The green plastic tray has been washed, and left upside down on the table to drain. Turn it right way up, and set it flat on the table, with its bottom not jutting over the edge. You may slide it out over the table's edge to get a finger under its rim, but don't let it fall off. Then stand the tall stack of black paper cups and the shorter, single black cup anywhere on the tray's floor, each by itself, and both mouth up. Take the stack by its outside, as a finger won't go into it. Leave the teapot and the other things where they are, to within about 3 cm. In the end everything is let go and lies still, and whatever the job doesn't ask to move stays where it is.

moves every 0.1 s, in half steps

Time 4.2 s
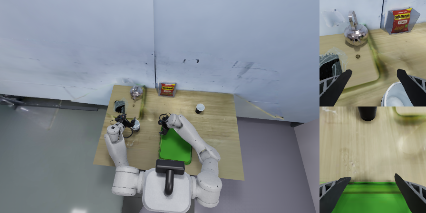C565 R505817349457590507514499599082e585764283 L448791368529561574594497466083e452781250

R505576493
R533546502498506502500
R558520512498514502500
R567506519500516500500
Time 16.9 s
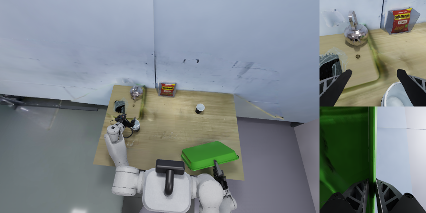C565 R595768283479478595505402479009e566735174 L448791368529561574594497466083e452781250

R493478568487498496492
R493478570487498496492
R493480568487498496492
R493480570487498496492
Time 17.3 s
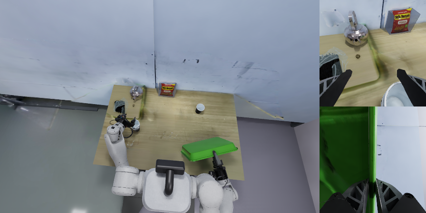C565 R594765297479490597503401490009e568737174 L448791368529561574594497466083e452781250

R493482570485498494492
R491482568485498494492
R491482568485500494492
R491484570483500494492e539528521
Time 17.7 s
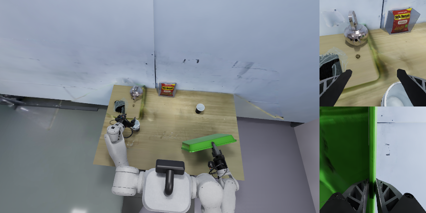C565 R593763311479503598500400503009e576739177 L448791368529561574594497466083e452781250

R491484568483498494492e548528526
R491482570483498494492
R489488572479498493492
R489488570479498493492
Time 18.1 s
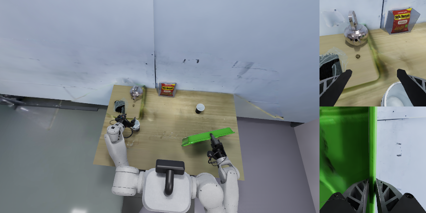C565 R592762325479519596497402519009e589744184 L448791368529561574594497466083e452781250

R491490570479498493492
R494494573475498493492
R491494570477498493492
R491500568472498490492
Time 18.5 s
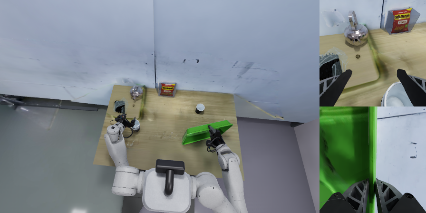C565 R590762339480538590493408538009e609744201 L448791368529561574594497466083e452781250

R489506568464498489492
R483506553464498489492
R480510533464498489492
R476522515462500489492
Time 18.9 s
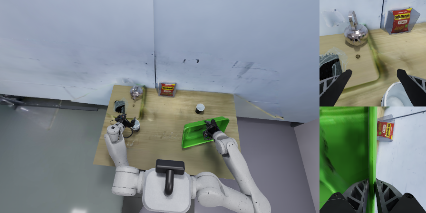C565 R586765347482563576488422562009e627730224 L448791368529561574594497466083e452781250

R477526509464502487492
R474534505462502489492
R476536505462504487492
R480540503462506485492
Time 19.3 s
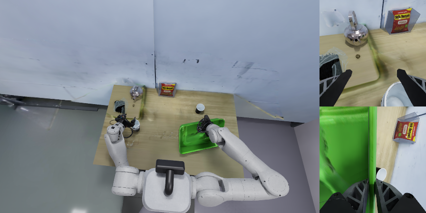C565 R579772348488582555486443581009e631698248 L448791368529561574594497466083e452781250

R472544500462506487492
R466548501462508491492
R462550501462510491492
R462552499463510493492
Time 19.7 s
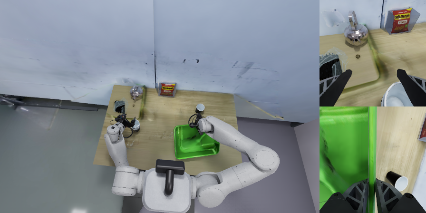C565 R571782347496595531489469594009e620684272 L448791368529561574594497466083e452781250

R461554497465510495492
R463556495467510496492
R461556493467510496492
R460556491469512498492
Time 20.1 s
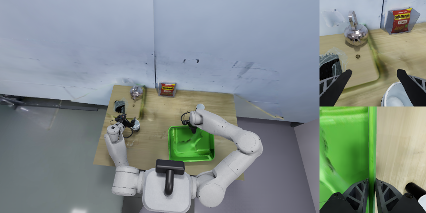C565 R562793345499600507496493600009e608686289 L448791368529561574594497466083e452781250

R460558491469512498492
R470548490476510499492
R468546490478508499492
R464552487474510499492e440534548
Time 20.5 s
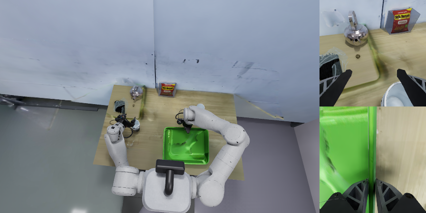C565 R554804342499599489503511599009e598693300 L448791368529561574594497466083e452781250

R464552487474510501491e437534545
R478556489478508499491
R485558492482508498491
R485552490484506500491
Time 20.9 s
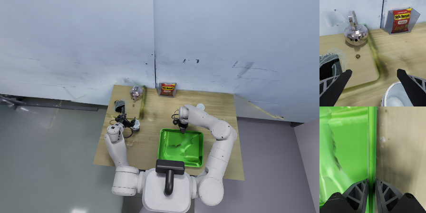C565 R548815340497597474509526596009e588701307 L448791368529561574594497466083e452781250

R489542493488504502491
R496524497492502501491e465506513
R502520498e465498511
R509518505497500496491
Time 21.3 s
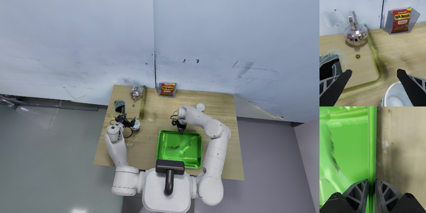C565 R547820339496595469510531595009e582704310 L448791368529561574594497466083e452781250

R508520503
R504518499496500499491
R504516499e475504507
R504514501e471500508
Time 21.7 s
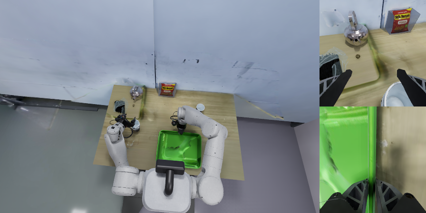C565 R547824339495594467510533594009e579707311 L448791368529561574594497466083e452781250

R506512503498498498491
R506512503
R504508501
R504504499
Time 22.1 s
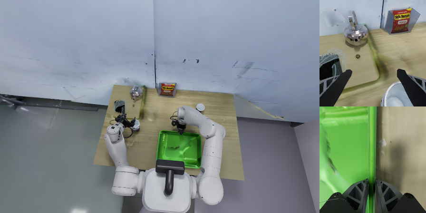C565 R547826339496594467510534594009e576708311 L448791368529561574594497466083e452781250

R504500501
R504500501
R504500501
R504500501
hold
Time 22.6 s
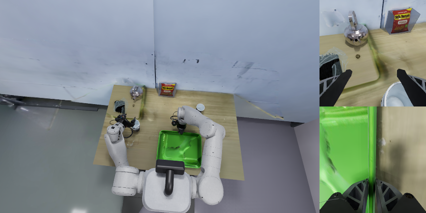C565 R547826339496594467509534594009e576708311 L448791368529561574594497466083e452781250

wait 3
R500500498500500500514
R500500498500500500511
R500500500500500500508
hold
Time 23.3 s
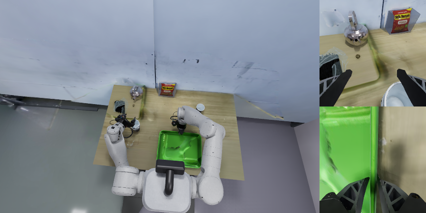C565 R547826339496594466509534594019e576708311 L448791368529561574594497466083e452781250

hold
hold
R500496500500500500514
R500494502500500500514
